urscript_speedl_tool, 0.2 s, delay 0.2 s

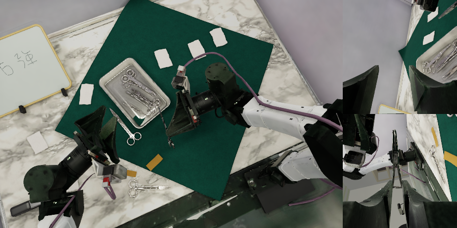R -2 625 97, -91 19 -36, 22 98 -4, 17. L -160 560 120, 69 -1 73, 32 90 -29, 52. Camera 774, 0 97 22, 100 0 0

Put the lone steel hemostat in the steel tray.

speedl(in_tool([-0.002, -0.010, -0.004, 0.00, 0.00, -0.02]), a=5) # right
rq_move(255) # right
speedl(in_tool([0.078, 0.063, 0.017, -0.11, 0.44, 0.50]), a=5) # left
rq_move(128) # left
